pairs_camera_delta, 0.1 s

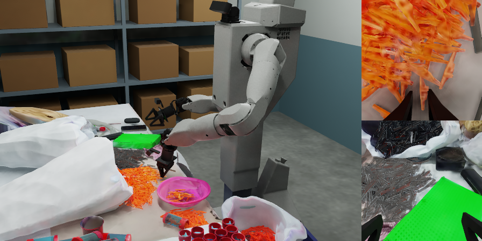R -174 5 2148, -88 45 -17, -34 -34 88, 89. L -86 260 1867, -20 89 40, 43 -29 86, 18. Camera 897, 0 -94 -34

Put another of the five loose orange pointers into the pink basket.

R: position x=-1 y=-1 z=+3 grip=-1 | L: position x=+2 y=+0 z=+4 rotation rx=+0.7 ry=+0.2 rz=-0.4 grip=-9
